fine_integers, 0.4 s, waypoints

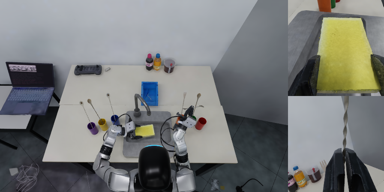R 357 -218 284, 83 -48 29, -39 -87 -30, 4. L 291 59 103, 15 -90 -41, -99 -16 0, 59. Camera -86 32 1086, 54 1 -84, 0 -100 -1
35739,-21831,28404,16194,-7295,23942,438,29075,5886,10341,16591,-14033,10715,5863

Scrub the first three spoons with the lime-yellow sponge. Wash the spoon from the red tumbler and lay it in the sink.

33747,-14281,24479,17216,-11255,29286,0,32554,6069,11545,17225,-13541,11115,3491
